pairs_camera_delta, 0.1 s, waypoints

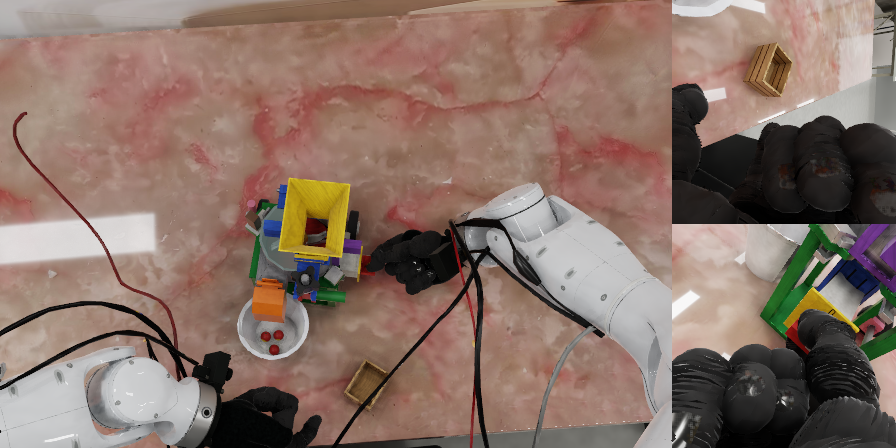R 45 56 1200, -100 -6 2, 1 -40 -92, 6, tips 21 -136 192, 12 -157 192, 8 -122 129, 21 -120 123, 32 -118 111. L -57 236 1105, 33 -20 92, 84 51 -19, 57, tips -23 108 193, -20 181 196, -1 122 126, 9 123 120, 18 125 100. Camera 1214, 0 -35 -94

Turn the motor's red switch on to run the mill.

R: position x=+0 y=+0 z=+0 rotation rx=+0.6 ry=-0.1 rz=-0.2 grip=-6 thumb thumb_x=+0 thumb_y=+0 thumb_z=+0 index index_x=+0 index_y=+0 index_z=+0 | L: position x=-50 y=-2 z=-16 rotation rx=+0.0 ry=-0.1 rz=-0.2 grip=+2 thumb thumb_x=+1 thumb_y=+1 thumb_z=+0 index index_x=+1 index_y=-1 index_z=+0 middle middle_x=+0 middle_y=+0 middle_z=+0 ring ring_x=+0 ring_y=+0 ring_z=+0
